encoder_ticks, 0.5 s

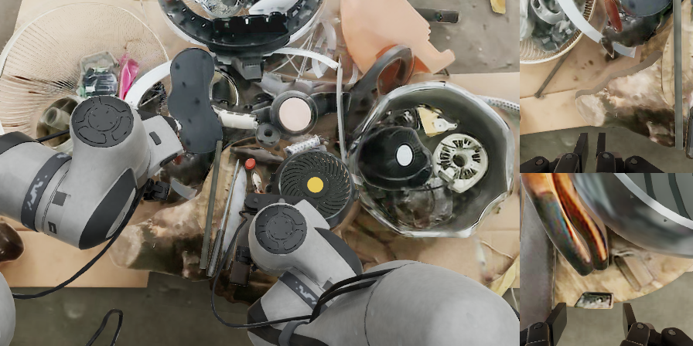R joints 10 13 27 -151 -17 161 50, 324 -31 30, -1 -1 -100, 3 -100 1, 55. L joints 1 -12 -15 -151 4 137 -13, 397 225 162, -2 11 -99, -9 -99 -11, 13. Camera 196 -17 1104, 27 3 -96, 11 -99 0
2160,2192,2353,335,1858,3875,2612,55,2061,1914,1872,331,2095,3602,1903,13

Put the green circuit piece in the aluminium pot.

2189,2226,2315,343,1809,3903,2649,56,2061,1914,1872,331,2095,3602,1903,13
